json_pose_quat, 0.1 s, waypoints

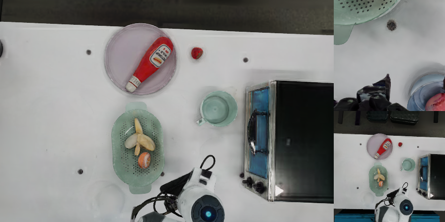R 274 -58 109, -12 4 -99, 42 -90 -9, 66. Camera 509 24 1058, 4 -3 -100, 2 -100 3
{"arm": {"position": [0.274, -0.058, 0.109], "rotation": [0.033, -0.973, -0.220, 0.054], "gripper": 0.066}}

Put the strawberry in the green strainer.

{"arm": {"position": [0.239, -0.103, 0.097], "rotation": [0.036, -0.994, -0.087, 0.063], "gripper": 0.067}}
